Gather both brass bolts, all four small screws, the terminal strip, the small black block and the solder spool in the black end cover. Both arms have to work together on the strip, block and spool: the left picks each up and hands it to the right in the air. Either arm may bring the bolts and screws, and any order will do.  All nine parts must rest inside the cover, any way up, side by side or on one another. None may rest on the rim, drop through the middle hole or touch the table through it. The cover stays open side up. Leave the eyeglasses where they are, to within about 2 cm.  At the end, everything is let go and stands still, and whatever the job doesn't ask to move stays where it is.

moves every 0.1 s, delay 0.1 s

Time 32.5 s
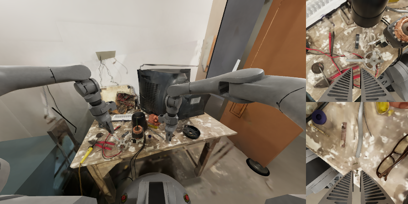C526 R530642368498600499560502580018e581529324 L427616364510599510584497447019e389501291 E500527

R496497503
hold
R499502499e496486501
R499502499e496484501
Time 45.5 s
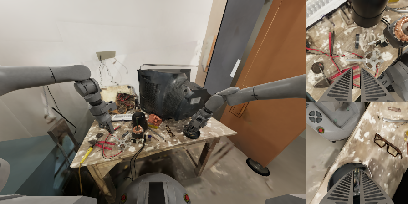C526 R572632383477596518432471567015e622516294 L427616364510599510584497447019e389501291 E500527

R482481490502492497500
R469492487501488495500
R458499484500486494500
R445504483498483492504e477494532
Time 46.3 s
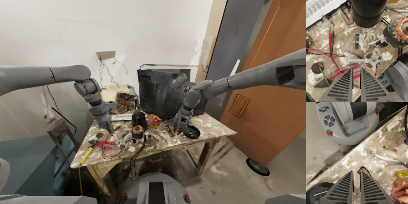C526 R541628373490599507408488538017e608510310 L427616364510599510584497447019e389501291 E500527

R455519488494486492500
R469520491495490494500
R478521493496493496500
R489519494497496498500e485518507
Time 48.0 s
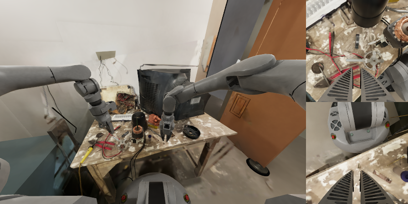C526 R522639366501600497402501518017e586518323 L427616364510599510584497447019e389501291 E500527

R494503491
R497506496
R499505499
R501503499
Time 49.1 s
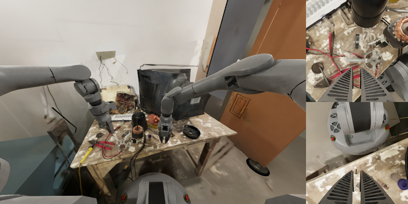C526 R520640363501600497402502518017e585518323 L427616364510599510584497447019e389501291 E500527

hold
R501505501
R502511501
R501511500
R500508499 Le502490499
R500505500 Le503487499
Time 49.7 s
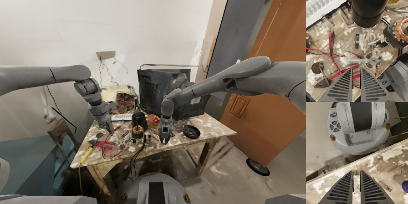C526 R520643363501600497402502518017e585519323 L427617363510599509585497447019e389500291 E500527

R500504500 L502492508
R500503500500500500495 L500498502
R500502500500500500495 L499503497
R500501500500500500493 L499503497
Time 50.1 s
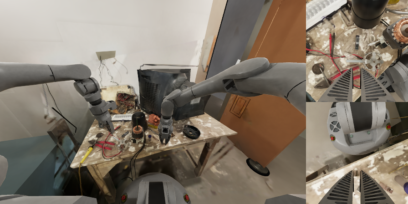C526 R521644363502600497402502518015e585520324 L427616365510599510584497446019e390498291 E500527

R499501500500500500495
R498501500500500500495
R499501500500500500495
R499501500500500501495
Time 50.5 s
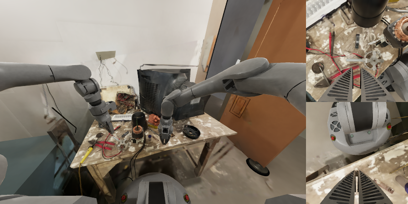C526 R521644363502600497402503517005e585520324 L427616364510599510584497447019e390497291 E500527

R499499500
hold
hold
R502489499500500500507 L506506508
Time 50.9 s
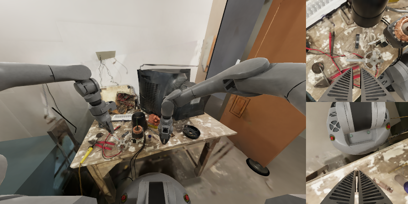C526 R520644363501600497402502518005e585520323 L427616364510599510584497447019e391497291 E500527

R504478500500501501500 L512512517500501500500
R516474506501503503500 L519520527500503500500e526495530
R525475509502505504500 L522525534500504500500e534496536
R542478514504507506500 L525521541502505500511
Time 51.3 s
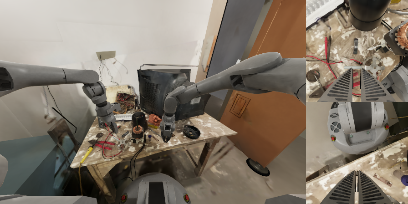C526 R523639363500600497402500519005e589517322 L431621369510599509584496445019e395497297 E500527

R553478519505509508500 L525522538501505500511
R561478520505510509500e556502460 L520523529500504501507
R562478521505510510500e551508457 L517520525500504501500
R561482518504510509500 L512519516
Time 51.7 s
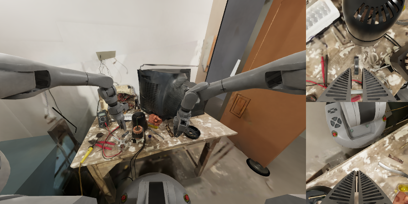C526 R545631370489599504406488531005e609514309 L441629386511599510580497440028e410499311 E500527

R561483519503511508500 L507520510
R552487518501510507500 L502518504
R546492515500508506500 L500516502e508504505
R533501511500506505500 L499510500e506500503
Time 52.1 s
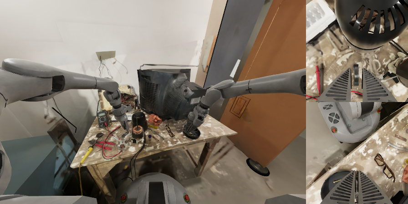C526 R567626378479597509412477542005e620518298 L444636389511599510579497438028e415503316 E500527

R523510507499505504500 L502501502
R512522504499503502500 L501498503
R504529504
R498527502499501500500e495517507
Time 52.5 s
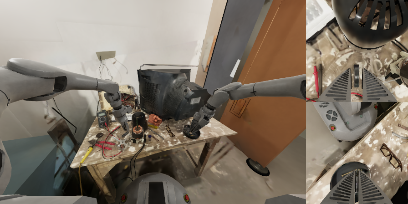C526 R575631381475596510416474547005e621521297 L444638390511599510579497438028e417503317 E500527

R497522502e496516505
R498519499
R499514500
R498506502
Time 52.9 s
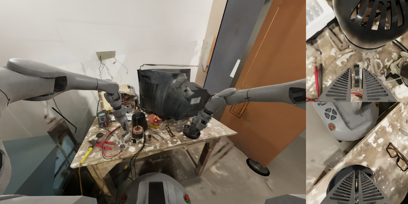C526 R574639381476597509416474548005e619526299 L444638390511599510579498438028e417503317 E500527

R499502502
R500499502
R500499502
R500499502
R500499502
hold
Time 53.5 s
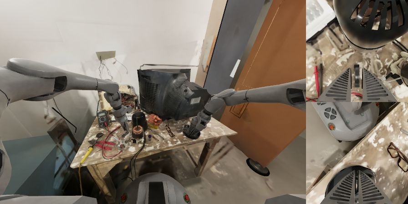C526 R574640382476597509416474548005e619527300 L444638390511599510579498438028e417503317 E500527

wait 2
L501507500
L501515500
L500516499
L499513499
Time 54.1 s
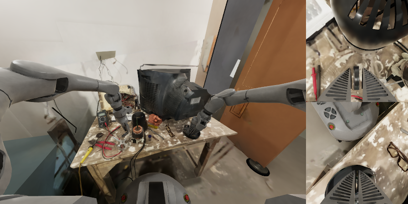C526 R574640382476597509416474548005e619527300 L444640390512599510579497439028e417505317 E500527

L499509500
L498507500
R499500500500500501514 L498504500500501500495
R499500500500500501510 L498502500500501500495
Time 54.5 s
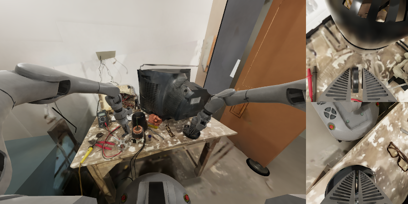C526 R574640382475596510416474548007e619527300 L445643390512599510579497438028e418506318 E500527

R500500499500500500505 L497501500500501501493
L497501500501500501493
L497501500500500501493
L500501500500500500493
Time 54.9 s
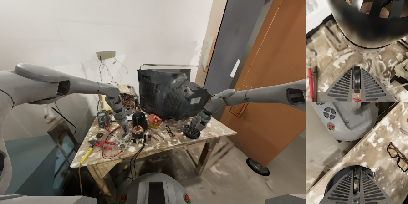C526 R573640382475596510416474548015e619527300 L444643390511599510578497438017e418506318 E500527

L500501500500500500494
L499501499500500500494
L499500500500500500495
L499500500500500500507
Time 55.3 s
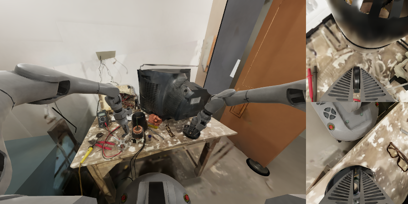C526 R573640382475596510417474548015e619527299 L444643390512599510579497438015e418506318 E500527

R503486499 L503490498
R505473498 L507480497
R502463497501500502500 L512466495
R499460496502500503500 L514457493499500499500
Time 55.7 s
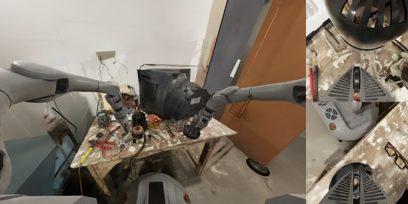C526 R575635381476597510416474548015e620525298 L445640389512599510578497438015e417505317 E500527

R489465495504500505500 L519447492498500495500
R479471496506500506500 L522441491496500492500
R465477495508500508520 L528443492493499485500
R453479494510500510520 L532447495490499479500
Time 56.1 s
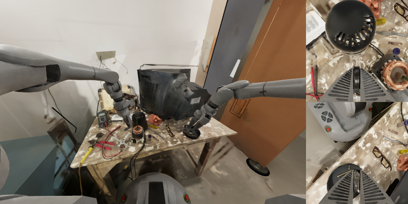C526 R569621379470594515418466546019e625522290 L455619385521598505577486438015e417495314 E500527

R443479492510500511512 L534459503490500479500
R438480492510500511500 L537468508492500481500
R436480491511500511500 L542482511492499482500
R435481490510500511500 L543492511491498482500
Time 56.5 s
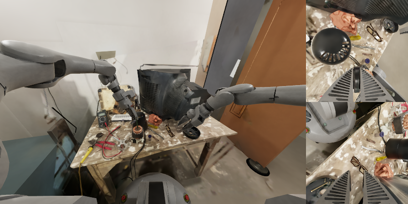C526 R547613376457585528424448539034e629524281 L470603386548587493569457442015e423494316 E500527

R436482490509500510500 L543502504492497484500
R436484489508500509500 L542508496493497486500
R438486487507500507500 L537507488494498489500
R439487487505499506500e493502520 L532507484495499492500
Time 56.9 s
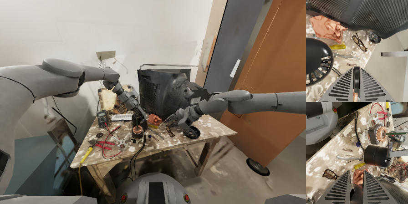C526 R521605374446574540432434532034e629526280 L487603387566574487560438450015e432503322 E500527

R446487489503499504500 L524505485497500495500
R454494487501499503500 L517505487498499497500
R463495489 L509502492
R470496491500499502500 L502500496e502498500
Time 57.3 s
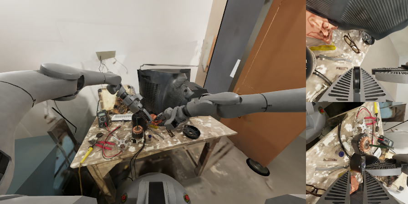C526 R502599371442569544435429527034e626525289 L496605382571569486556433452015e429506322 E500527

R483499494 L500499499e505498501
R493502495 L503494502
R498502497 L503495502
R498502498 L502496501
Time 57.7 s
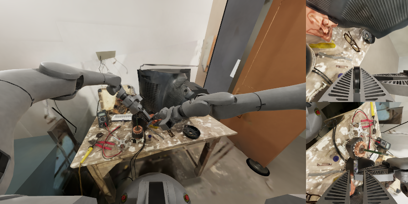C526 R497598370441568544436428526034e624524293 L496606381571569485556432453015e429505322 E500527

R498502498
R498502498
R499502499
hold
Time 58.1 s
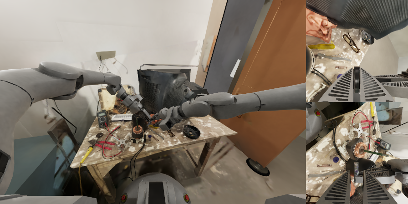C526 R496598369441568543436428527034e624524293 L496605381571569485556432453015e429505322 E500527

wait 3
R493508506
R486516511
R486518510
R489515506
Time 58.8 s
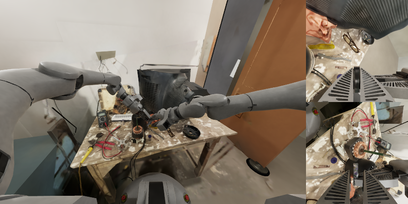C526 R493601371441568544437427527034e621525297 L496605381571569485556432453015e429505322 E500527

R492510505
R494508503
R497505502
R498504502
